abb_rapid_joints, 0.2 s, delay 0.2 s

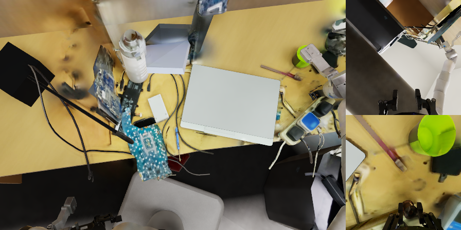R joints 82 24 -116 -32 53 35 38, 635 -352 58, 31 -6 -95, 70 -66 27, 25. L joints 79 39 -2 -105 -113 52 -38, 30 153 52, 50 -84 -19, 70 26 67, 33. Camera 189 24 1000, 23 7 -97, 30 -96 0
T_ROB_R: MoveAbsJ [82.3,23.5,-116.3,-32.0,53.1,35.4,38.5], vmax, fine, tool0;
T_ROB_R: g_MoveTo 25.1;
T_ROB_L: MoveAbsJ [79.5,39.2,-2.2,-105.0,-112.7,51.6,-37.7], vmax, fine, tool0;
T_ROB_L: g_MoveTo 33.1;

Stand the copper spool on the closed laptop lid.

T_ROB_R: MoveAbsJ [82.8,24.7,-111.6,-42.0,58.4,46.7,27.2], vmax, fine, tool0;
T_ROB_R: g_MoveTo 0.0;
T_ROB_L: g_MoveTo 34.1;
